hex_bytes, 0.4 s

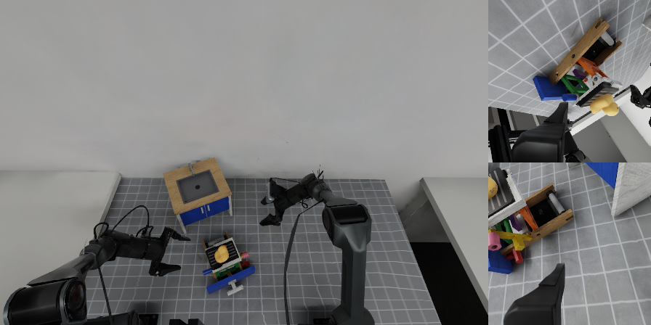R 76 873 463, -70 71 -11, 9 24 97, 98. L -196 811 288, 74 66 14, 31 -52 79, 84. Camera 965, 0 78 63, 100 0 0

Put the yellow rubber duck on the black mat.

done
